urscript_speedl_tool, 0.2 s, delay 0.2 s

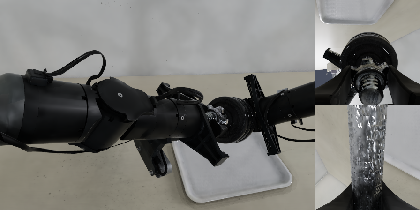R 160 352 337, -68 67 30, 17 54 -82, 21. L 91 284 275, 68 55 48, -48 -14 86, 46. Camera 487, -1 66 75, 100 2 0

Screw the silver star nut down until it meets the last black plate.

speedl(in_tool([-0.006, -0.001, 0.002, 0.00, -0.01, 0.01]), a=5) # right
rq_move(255) # right
speedl(in_tool([-0.004, -0.001, 0.003, -0.02, 0.00, 3.94]), a=5) # left
rq_move(152) # left
